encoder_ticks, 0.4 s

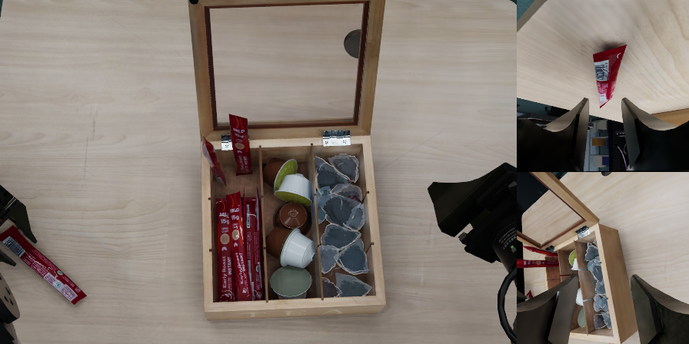R joints -4 58 37 -9 -17 35, 320 -179 182, 84 25 -48, -13 -77 -62, 55. L joints 32 125 93 -73 5 -19, 280 374 43, -18 -21 -96, 78 -62 -1, 35. Camera 48 45 1058, 32 1 -95, 3 -100 0
2007,2713,2470,1947,1851,2449,55,2412,3472,3105,1214,2104,1832,35

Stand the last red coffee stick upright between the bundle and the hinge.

2007,2713,2470,1947,1851,2449,56,2412,3496,3071,1284,2104,1832,35
